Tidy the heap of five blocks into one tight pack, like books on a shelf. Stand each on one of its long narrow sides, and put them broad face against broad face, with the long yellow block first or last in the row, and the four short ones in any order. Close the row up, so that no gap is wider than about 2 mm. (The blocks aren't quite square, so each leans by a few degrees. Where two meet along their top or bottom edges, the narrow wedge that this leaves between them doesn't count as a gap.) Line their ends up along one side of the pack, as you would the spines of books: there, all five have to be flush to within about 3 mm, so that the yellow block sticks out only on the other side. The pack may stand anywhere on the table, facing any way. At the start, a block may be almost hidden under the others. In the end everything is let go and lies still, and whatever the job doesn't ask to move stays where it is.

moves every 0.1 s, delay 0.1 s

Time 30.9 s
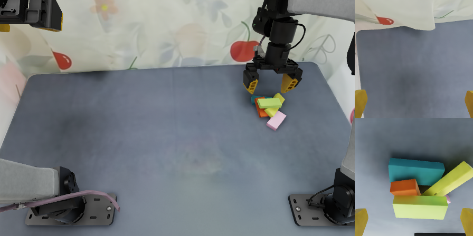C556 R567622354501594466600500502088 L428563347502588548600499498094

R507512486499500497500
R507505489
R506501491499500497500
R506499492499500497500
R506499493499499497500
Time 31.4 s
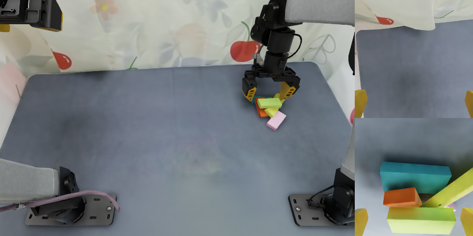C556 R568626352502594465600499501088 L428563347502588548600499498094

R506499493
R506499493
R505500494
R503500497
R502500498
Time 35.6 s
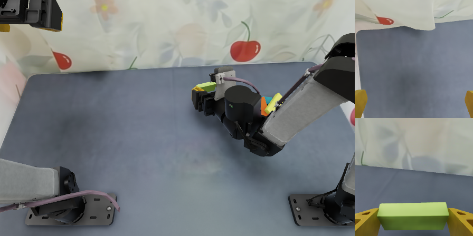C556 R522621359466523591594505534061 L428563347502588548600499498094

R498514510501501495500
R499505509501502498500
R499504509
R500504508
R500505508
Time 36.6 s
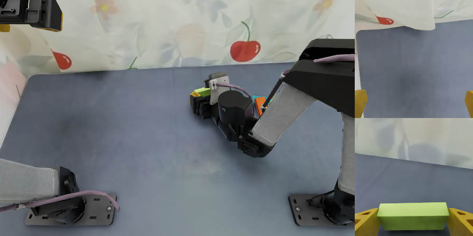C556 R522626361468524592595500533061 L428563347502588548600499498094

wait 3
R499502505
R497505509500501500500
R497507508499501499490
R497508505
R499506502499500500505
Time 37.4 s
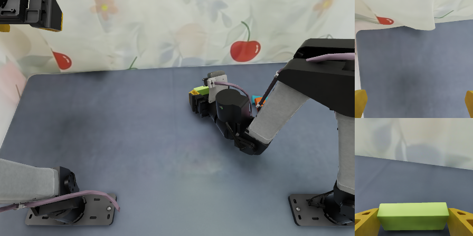C556 R521627364470524592595500531061 L428563347502588548600499498094

R500505500
R500502499
hold
hold
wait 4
R499500499500499500526
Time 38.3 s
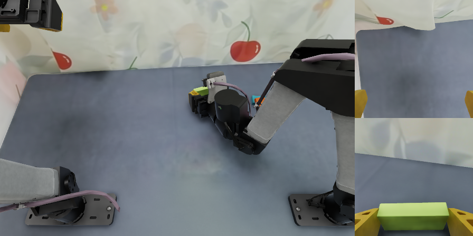C556 R521629364470525592595499531061 L428563347502588548600499498094

R499500499500499500526
R499500499500499500515
hold
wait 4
R502500495
R504499490499500499500
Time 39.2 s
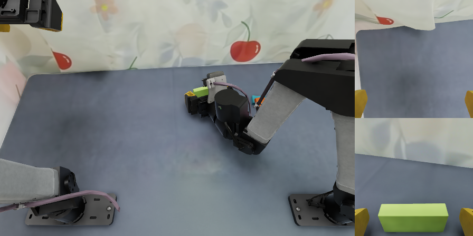C556 R521628364470524592595500531086 L428563347502588548600499498094

R506497486
R506492485
R504484484
R503482482
R519479485490504506493
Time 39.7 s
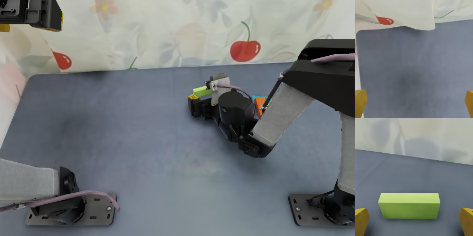C556 R523627360470526592595498532086 L428563347502588548600499498094

R534476489479508510493
R541465494474512519489
R541460499474515526492
R538469498472514527488
R532472499472513528492
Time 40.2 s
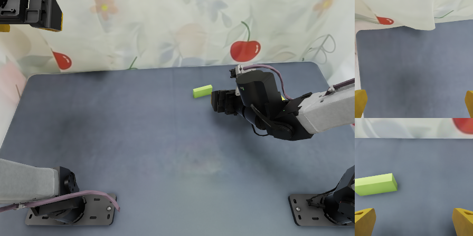C556 R541622355480556580598510517070 L428563347502588548600499498094

R528473501472512528489
R527476500472511527492
R524479499473510525491
R521481499475509523495
R521483499476508523493
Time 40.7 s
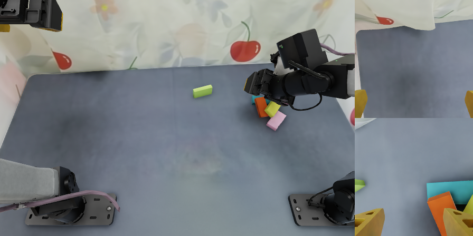C556 R561618353480582553592534483054 L428563347502588548600499498094

R524487500475508522495
R527496499472508521500
R528500499472507521500
R528501501475506520500
R528502502477505519500
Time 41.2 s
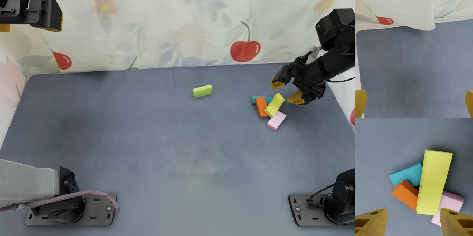C556 R579618350464592516574538444048 L428563347502588548600499498094

R511506505488501513500
R495510508497498508500
R489505505502497505500
R491502501501497503500
R491502497499497503500
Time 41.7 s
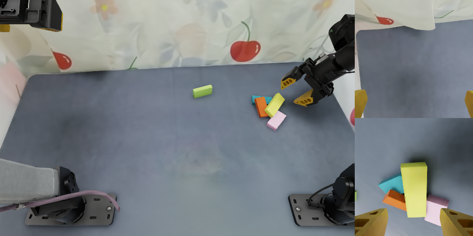C556 R583621352456589509567540437048 L428563347502588548600499498094

R492502496499497502500
R493502496499497502500
R493503496499497502500
R494503496499497501500
R496503496
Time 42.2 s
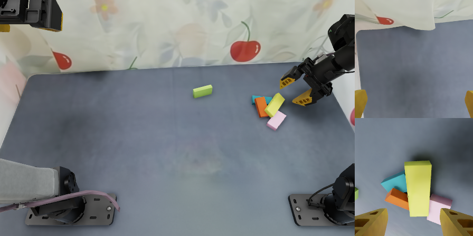C556 R582621352454588509567541438048 L428563347502588548600499498094

R498502497
R499502498
hold
hold
hold
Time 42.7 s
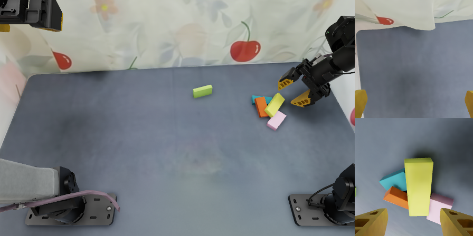C556 R581621351454588507568541439048 L428563347502588548600499498094

hold
R499508500501500501500
R497516500502499501500
R494521500
R491521500501499501500
R491516501
R493512501
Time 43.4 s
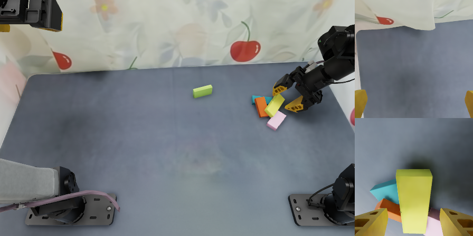C556 R579629352453588509569543442048 L428563347502588548600499498094

R496506501
R498502501
hold
R500500502
R500500502
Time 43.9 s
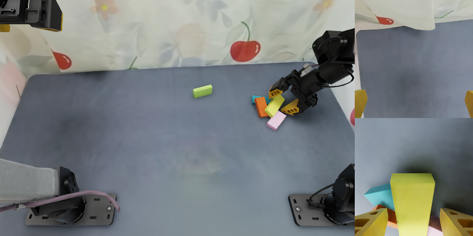C556 R577631351453588508569543442048 L428563347502588548600499498094

hold
hold
hold
R500500500500500500474
R500500500500500500474
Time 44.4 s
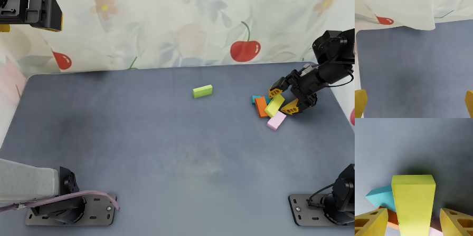C556 R577631352453588509568543441042 L428563347502588548600499498094

R500500500500500500488
R500500500500500500494
R500500500500500500494
R500500500500500500494
R500500500500500500504
hold
L514505502499503497493
L529511503498505494493
R499486501500500501490 L549519506497508490486
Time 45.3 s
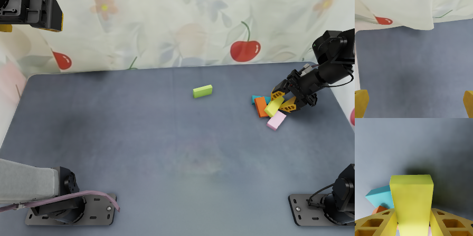C556 R577631352453588509568543441029 L430563347503588547600498496089

R498473501 L561522507497509486489
R480464509505499504490 L565522506497509484486
R464456521513498507490 L563521504496508484490
R450454525517498510490 L555518503496507485489
R446455524516500512490 L548516503496506486493
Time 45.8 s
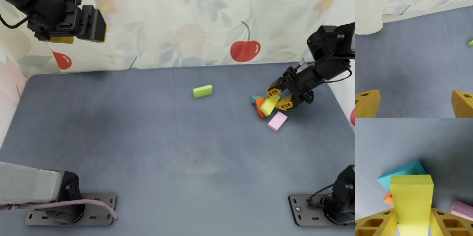C556 R570626351449586507569546443029 L453572350523588542597484481066

R453461520512501511490 L552519504495507486489
R461466514508501510490 L560523505494509485491
R461466515509501510490 L558523503493509486492
R456462518511501510490 L550521501493507487495
R457461516511501510490 L550520501493507487493
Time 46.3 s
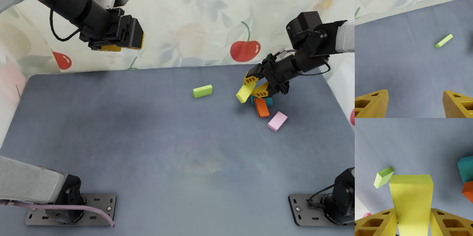C556 R551618357439577517564561452029 L474580353541584535590469470050

R462463515510501510490 L555521502493508486494
R457459518511501511490 L563526501492511485500
R448455520513500512490 L568528500491512485500
R448456519512500512505 L561525498491511486500
R454462517509501511500 L553522497491509487500
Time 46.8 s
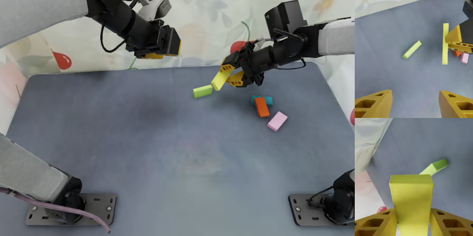C556 R531608361428565525556575464029 L498589357559577526579453460044

R474477514504502506500 L532514496493506491500
R488486511502503503500 L516508494494503495500
R498489511502503501500 L506503495496502497500
R499487511504503500500 L505501496498501498500
R499488511504502500500 L505502497
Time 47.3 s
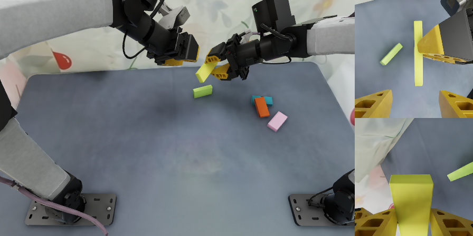C556 R522604363424559526550580467029 L508593357566573518572445459044

R499488511504502500500 L504502497
R500490508503502500500 L503502497
R501495505 L502502498
R501498503 L502502499
R500498502
